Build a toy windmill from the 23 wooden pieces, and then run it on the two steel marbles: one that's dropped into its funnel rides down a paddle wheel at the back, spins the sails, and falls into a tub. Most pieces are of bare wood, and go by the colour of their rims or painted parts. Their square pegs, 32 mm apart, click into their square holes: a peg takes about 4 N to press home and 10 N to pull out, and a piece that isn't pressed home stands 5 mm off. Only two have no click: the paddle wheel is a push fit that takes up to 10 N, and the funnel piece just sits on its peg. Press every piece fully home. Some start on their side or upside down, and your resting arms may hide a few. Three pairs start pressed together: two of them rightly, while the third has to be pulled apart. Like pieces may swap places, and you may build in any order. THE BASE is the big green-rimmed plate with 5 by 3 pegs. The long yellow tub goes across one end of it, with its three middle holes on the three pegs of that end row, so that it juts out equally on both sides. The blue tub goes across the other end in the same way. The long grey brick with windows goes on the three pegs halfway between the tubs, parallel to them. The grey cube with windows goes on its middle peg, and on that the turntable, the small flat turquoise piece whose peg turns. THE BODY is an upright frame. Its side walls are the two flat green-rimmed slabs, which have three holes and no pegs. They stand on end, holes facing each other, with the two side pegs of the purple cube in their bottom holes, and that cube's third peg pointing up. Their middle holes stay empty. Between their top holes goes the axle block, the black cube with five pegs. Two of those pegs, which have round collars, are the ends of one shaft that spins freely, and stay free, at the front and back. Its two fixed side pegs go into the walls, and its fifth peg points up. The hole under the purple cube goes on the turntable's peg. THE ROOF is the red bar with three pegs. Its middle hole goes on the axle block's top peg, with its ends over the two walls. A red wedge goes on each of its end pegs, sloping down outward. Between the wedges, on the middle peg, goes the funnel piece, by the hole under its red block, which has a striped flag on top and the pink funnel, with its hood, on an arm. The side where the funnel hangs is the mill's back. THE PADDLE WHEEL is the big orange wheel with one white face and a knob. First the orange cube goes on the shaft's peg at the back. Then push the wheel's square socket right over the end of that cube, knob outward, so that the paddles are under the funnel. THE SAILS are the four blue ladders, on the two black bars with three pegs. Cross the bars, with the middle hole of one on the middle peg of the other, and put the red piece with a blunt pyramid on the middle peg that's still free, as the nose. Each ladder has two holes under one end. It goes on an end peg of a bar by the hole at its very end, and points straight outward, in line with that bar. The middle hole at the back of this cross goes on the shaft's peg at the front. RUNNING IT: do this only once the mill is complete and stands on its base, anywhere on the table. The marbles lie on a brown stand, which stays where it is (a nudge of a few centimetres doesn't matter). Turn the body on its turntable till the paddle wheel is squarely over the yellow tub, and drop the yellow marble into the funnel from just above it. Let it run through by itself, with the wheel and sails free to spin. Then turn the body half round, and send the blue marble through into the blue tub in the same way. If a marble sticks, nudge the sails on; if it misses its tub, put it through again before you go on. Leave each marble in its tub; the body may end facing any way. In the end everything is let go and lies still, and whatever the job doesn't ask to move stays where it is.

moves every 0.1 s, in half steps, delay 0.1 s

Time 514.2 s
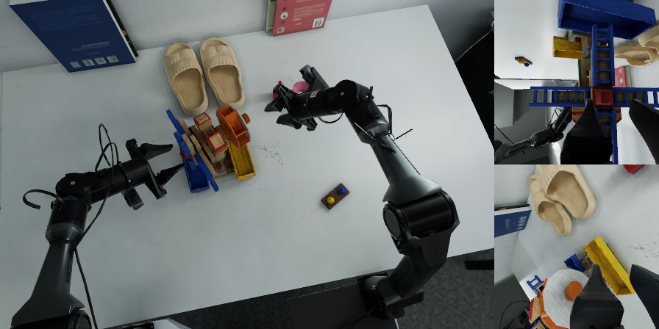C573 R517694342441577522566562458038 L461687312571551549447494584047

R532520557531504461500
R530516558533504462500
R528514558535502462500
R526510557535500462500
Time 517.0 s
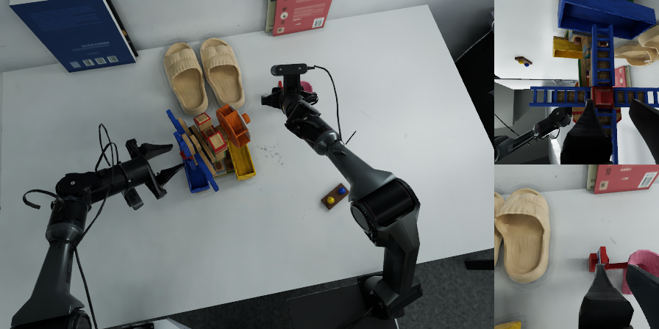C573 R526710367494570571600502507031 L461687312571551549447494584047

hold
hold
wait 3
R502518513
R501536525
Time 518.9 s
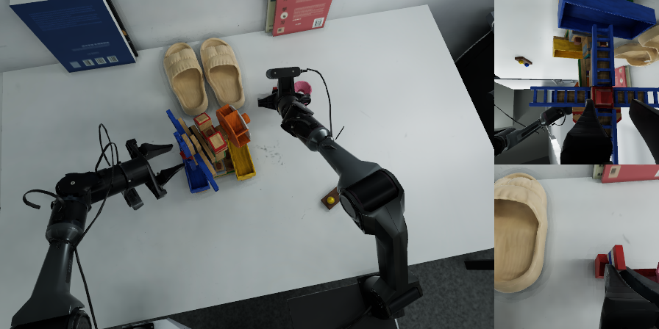C573 R524721372493571570600501509008 L461687312571551549447494584047

R503474503
R500456500
R500444500
R501434499
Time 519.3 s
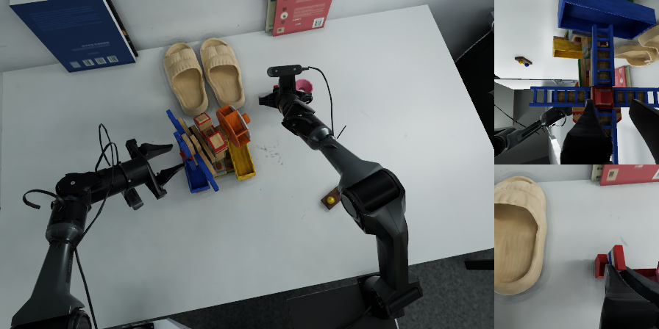C573 R525720372493571570600501509008 L461687312571551549447494584047

R503448497
R503468497
R503484497
R503490497
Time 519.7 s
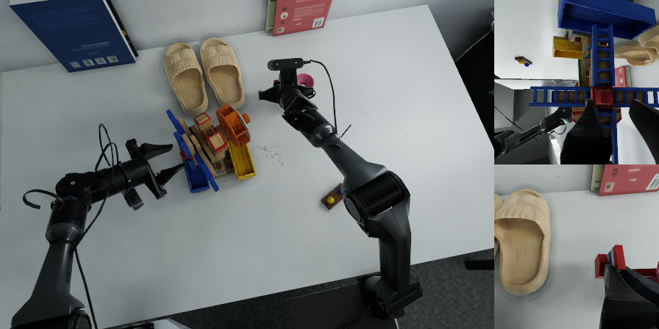C573 R524713373493571570600502509008 L461687312571551549447494584047

R503488497
R501488499
R501490499
R500492500
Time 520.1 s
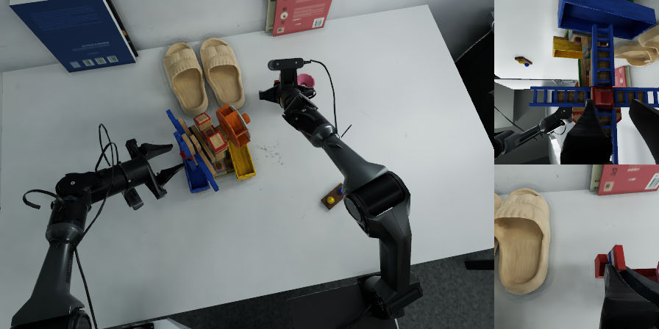C573 R525712372493571570600501509008 L461687312571551549447494584047

R500494500
hold
hold
hold
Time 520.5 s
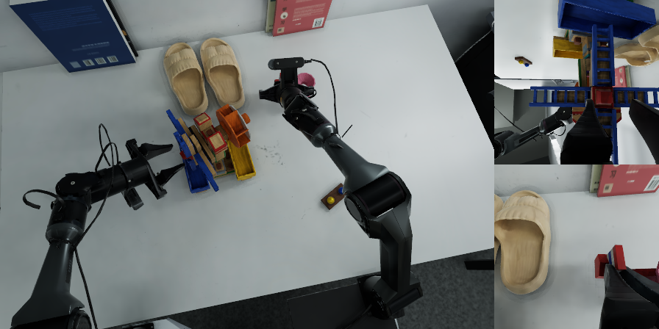C573 R525712372493571570600502508008 L461687312571551549447494584047

hold
R479460496507498501493
R457420496513494504493
R440390491517492505493
R426378486519488506493
R426382477516488507493
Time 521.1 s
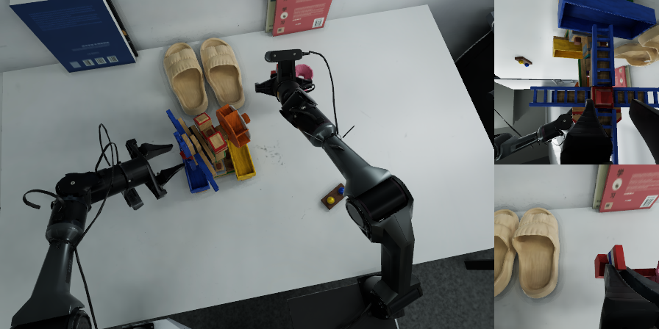C573 R520699373491565575599503510008 L461687312571551549447494584047

R427390473513488507493
R430396467512488505493
R429398461512486505493
R428400454510484507493
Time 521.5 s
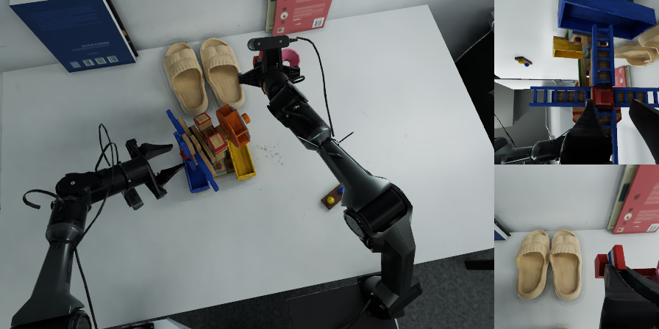C573 R508679370483558580598506517008 L461687312571551549447494584047

R426402450510484507493
R426408439506482505493
R425414430504480504493
R434434427501480501493
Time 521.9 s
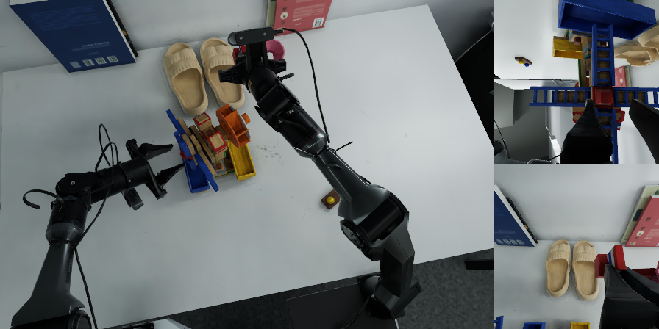C573 R497662362474553581596508526008 L461687312571551549447494584047

R442450427499480499493
R451464432497482497493
R456478427494482495493
R460488419491482492493
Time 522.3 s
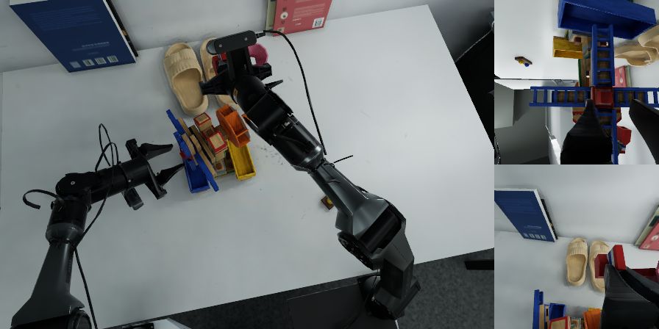C573 R487653350465554577593509536008 L461687312571551549447494584047

R463492422491482492493
R470502418490480488493
R474508416490480488493
R480516421488482486493
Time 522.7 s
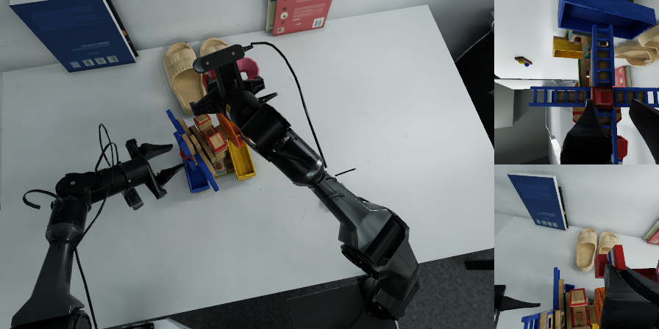C573 R483651337461559571590506544008 L461687312571551549447494584047

R484520441490486488493
R487528452491488489493
R489532459493490490493
R492532465493492490493
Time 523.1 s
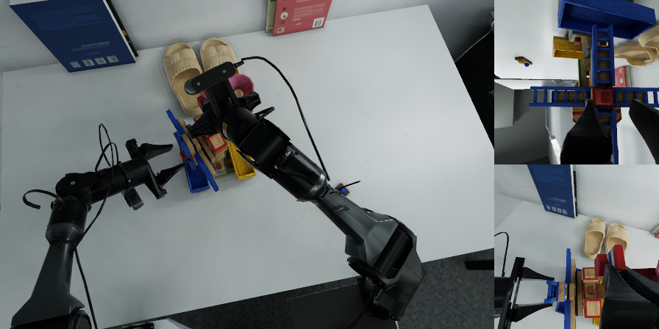C573 R481651328459564565586504550008 L461687312571551549447494584047

R493528469494492492493
R493524475496494493493
R492522476496494493493
R491522478496494496493
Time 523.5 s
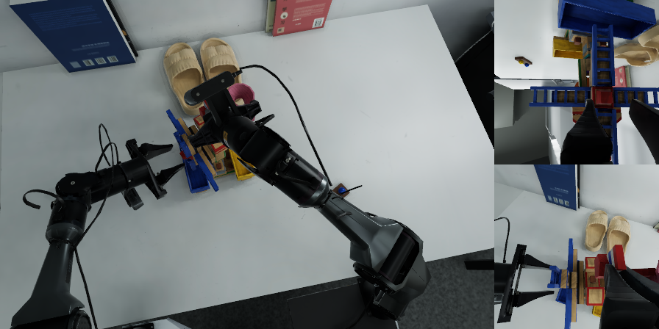C573 R481654323460568562585502553008 L461687312571551549447494584047

R492522479496494496493
R492522485
R490522490
R488518495
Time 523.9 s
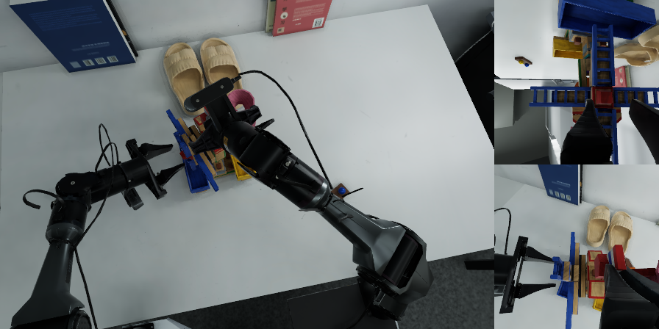C573 R482657321461570559584502554008 L461687312571551549447494584047

R487512496
R487506496
R487506496
R490506496
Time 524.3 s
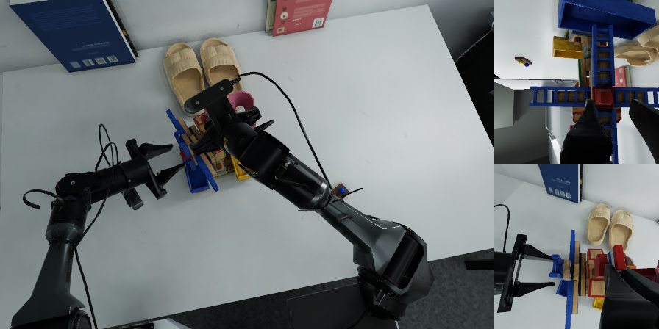C573 R482657321461570559584501554008 L461687312571551549447494584047

R491508497
R496506499
hold
hold
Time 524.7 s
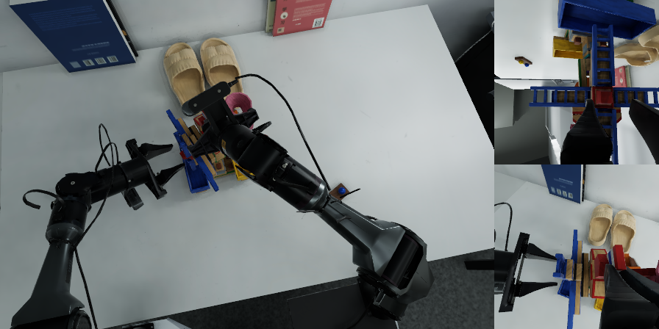C573 R480658320460570559583501555008 L461687312571551549447494584047

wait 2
R499504501
R496508502
R496518502
R499522501
R499520501
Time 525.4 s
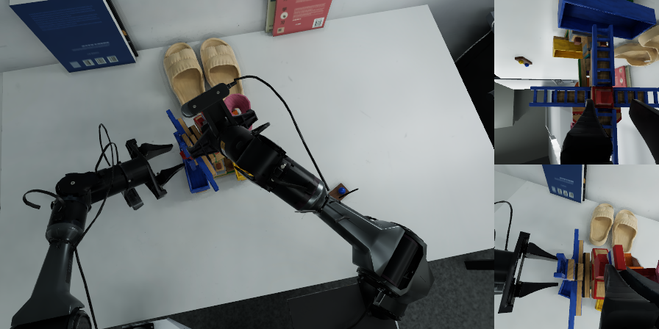C573 R480660320459570558583502556008 L461687312571551549447494584047

R501514501
R503512503
R503512503
R503514503
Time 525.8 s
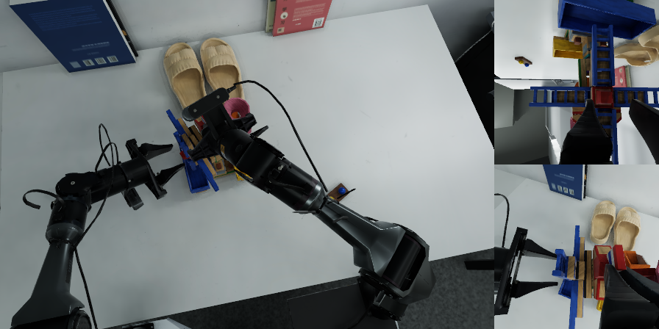C573 R479664320459570558583502556008 L461687312571551549447494584047

R503510503
R503506503
R503500503
R503496503
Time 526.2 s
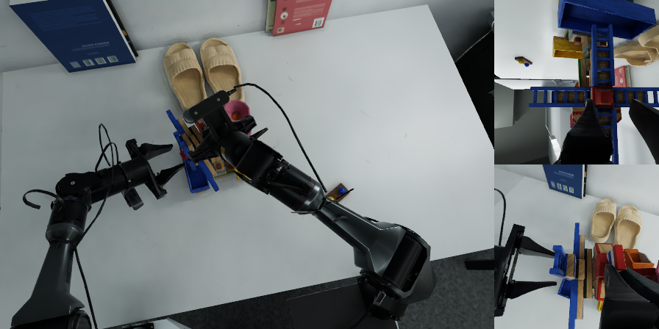C573 R480666320459571558583502555008 L461687312571551549447494584047

R504496501
R504496501
R503496503
hold
hold
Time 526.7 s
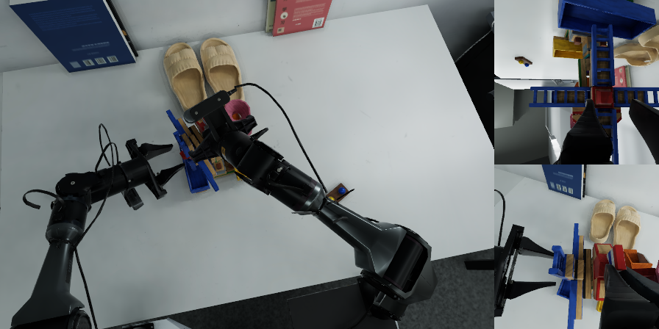C573 R480665320460570559583502555008 L461687312571551549447494584047

hold
R503500503
R504500504
R503500503
hold
hold
hold
R501502501
R503502503
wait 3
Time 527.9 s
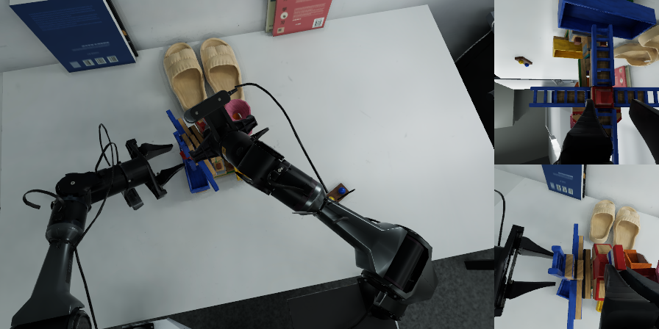C573 R480665320460570559583502555008 L461687312571551549447494584047

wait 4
R497500497
R494502495
R496502496
R496500496
R496500496
R496500496
R496500496
R496500496
R497500497
hold
R500500497
R500502497
hold
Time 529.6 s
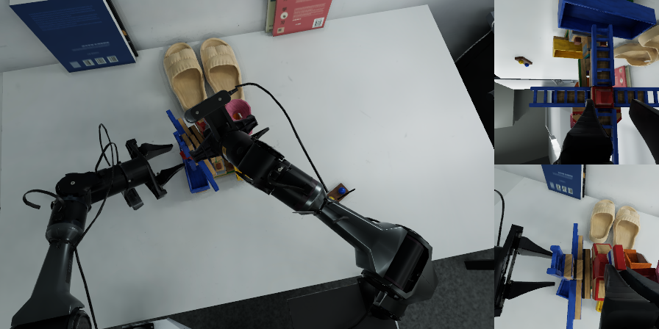C573 R480666320460570559583502555008 L461687312571551549447494584047

hold
hold
hold
hold
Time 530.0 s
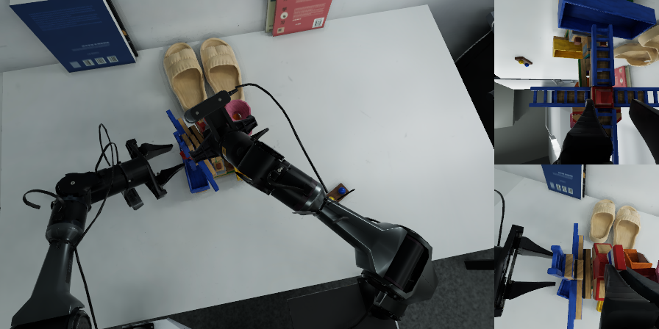C573 R480666320460570559583502555008 L461687312571551549447494584047

R501502499
R500506500
R500508500
R500508500
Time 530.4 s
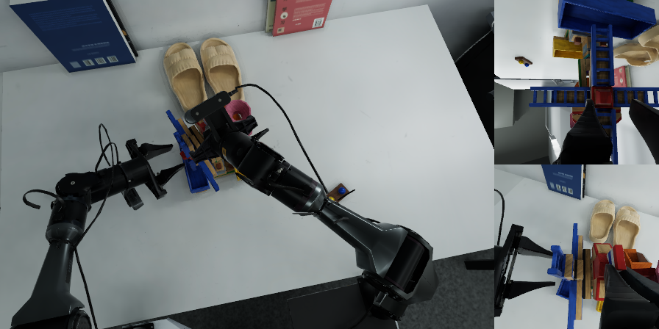C573 R480666320460570559583502555008 L461687312571551549447494584047

R500508500
R500512500500502497493
R499516501
R499516501
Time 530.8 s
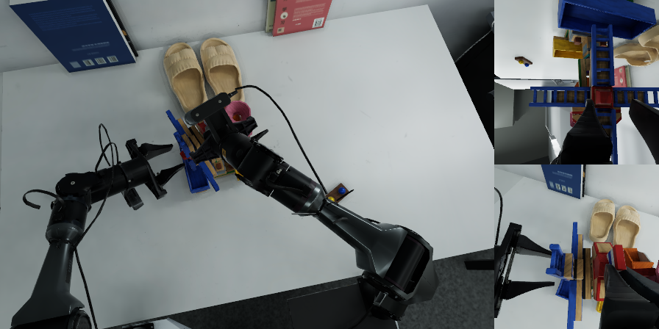C573 R480667320460570559584501555008 L461687312571551549447494584047

R500518500
R501518499497502497493
R501516499
R501512499
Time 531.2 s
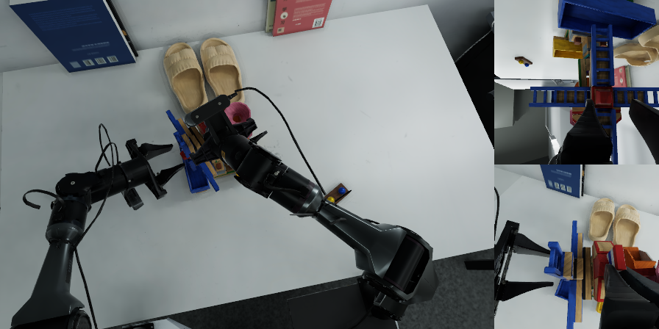C573 R480668320461570560584501554008 L461687312571551549447494584047

R501512499
R501510499
R501510499
R501510499
R501508499
R500508500
R500506500
R500506500
R500506500
R500506500
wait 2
L475498482499492499500
L451494465497482497500
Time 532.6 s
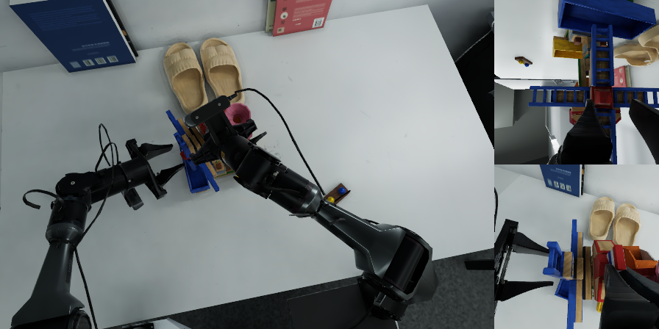C573 R480669320461570560584501554008 L461687312571551549447494584047

L433496454496476496500
L429500447496472496500
L434504444494472495500
L442504445496474493500
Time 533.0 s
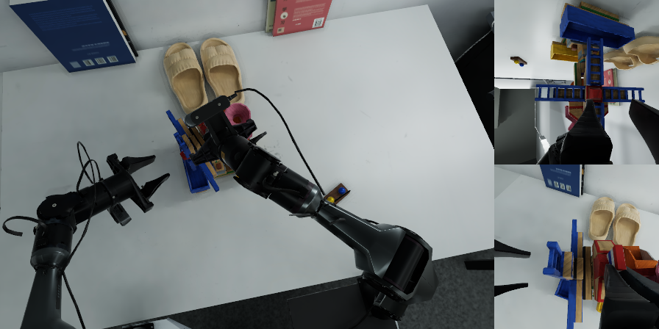C573 R480669320461570560584501554008 L451685304565551557437495577047

L459502462497480494500
L469504466497482494500
L475506468497484494500
L478508468497484494500
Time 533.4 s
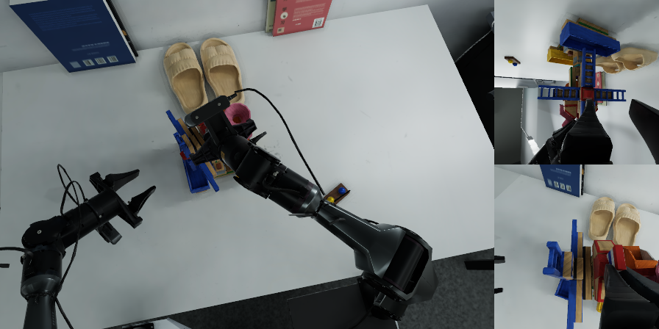C573 R480669320461570560584501554008 L444685298559551562429496570047

L481508474497486494500
L484506479498488496500
L487506482498488496500
L488506483498490496500
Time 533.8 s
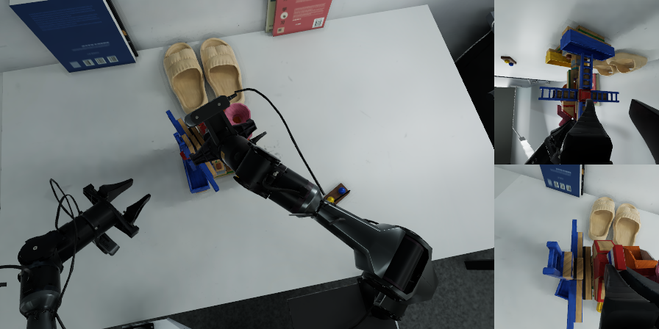C573 R480669320461570560584501554008 L441686293555551566424497565047

L487506485498490496500
L485506486497490494500
L487506488497490494500
L493504490498494496500
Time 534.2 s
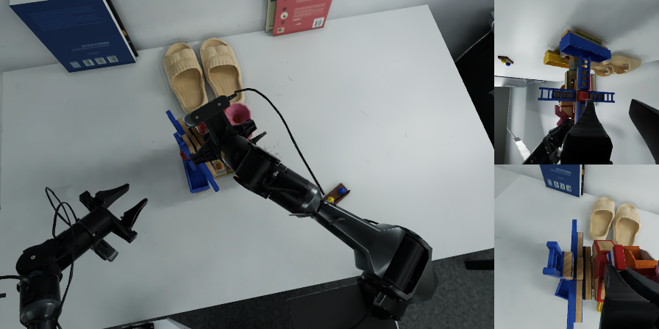C573 R480669320461570560584501554008 L439686290553551568422497562047

L497504494498496496500
L499504499
L499504499
L499504499
L499504499
hold
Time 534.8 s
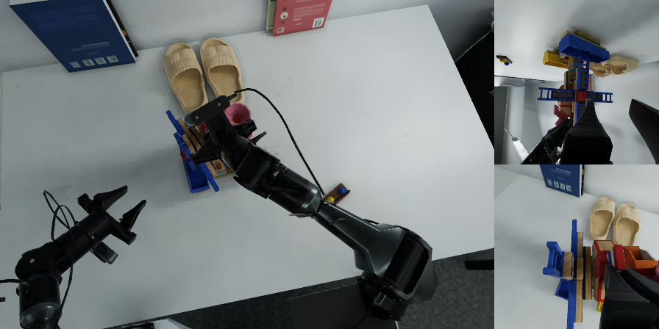C573 R480669320461570560584501554008 L438687290552551569421498561047

hold
hold
hold
hold
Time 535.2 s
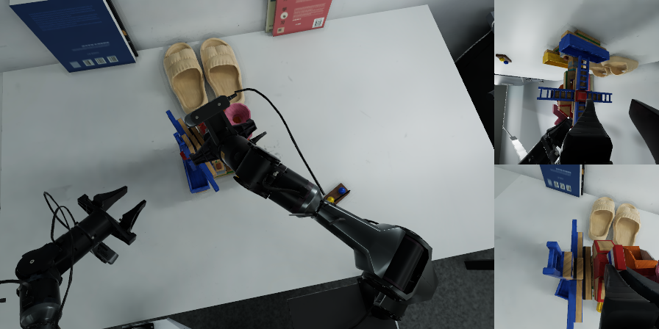C573 R480669320461570560584501554008 L438687289552550569420499560047

R499500499500512500493
R499500499500524500493
R497498497500532500493
R499498499500534500493
R499498499499534501493
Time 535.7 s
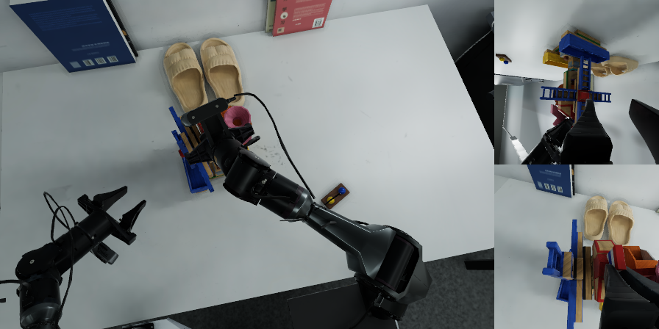C573 R479669320469570564590500543008 L438687289552550569420499560047

R499498499500534503493
R499498499500522503493
R499498499501512501493
hold
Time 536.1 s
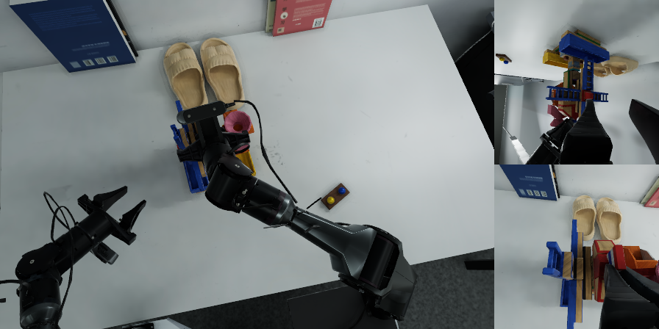C573 R479669320480570568596501528008 L438687289552550569420499560047

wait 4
R500500500
R501500499500500497493
R501500499500500497517
R501500499499500499517
